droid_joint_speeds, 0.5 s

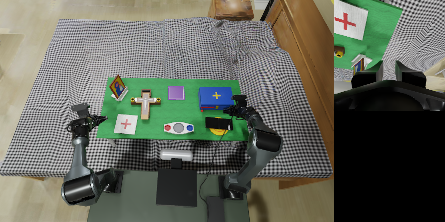R joints -13 106 -55 40 13 -53, 428 -357 358, 58 2 -81, -6 100 -2, 34. L joints 21 68 -42 2 39 0, 262 397 460, 49 18 -85, -34 94 0, 21. Camera -138 21 1347, 47 1 -88, 5 -100 2

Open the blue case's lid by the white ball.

[-0.01, 0.00, 0.00, 0.03, 0.02, -0.04, 0.60, 0.00, 0.00, 0.00, 0.00, 0.00, 0.00, 0.74]
